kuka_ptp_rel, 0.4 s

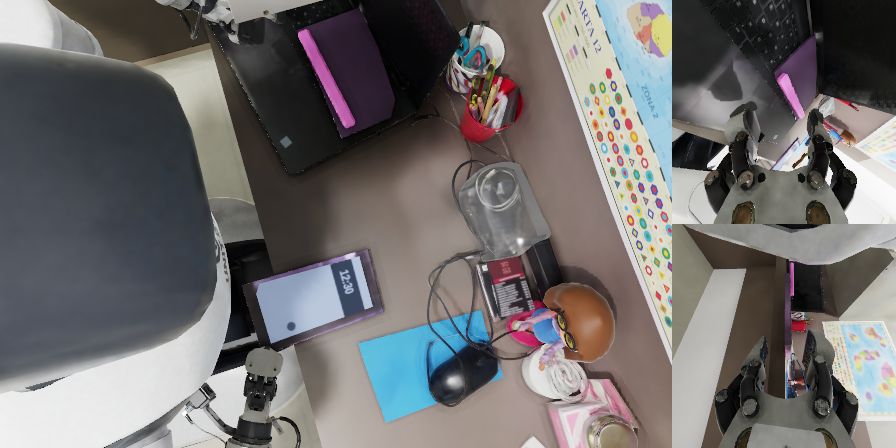R joints 51 42 -113 -96 -163 53 -27, 105 -125 2, 42 91 -1, 1 1 100, 51. L joints 164 -45 -135 -130 -49 19 -14, 252 401 94, 66 -20 -72, 69 -22 69, 65. Camera 233 -99 1005, 4 15 -99, 96 -27 0

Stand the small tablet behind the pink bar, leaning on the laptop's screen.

R: PTP_REL {A1 1.77, A2 7.39, A3 1.93, A4 -1.67, A5 -3.26, A6 -6.47, A7 -3.55}
R: GRIP(46.0)
L: GRIP(65.4)
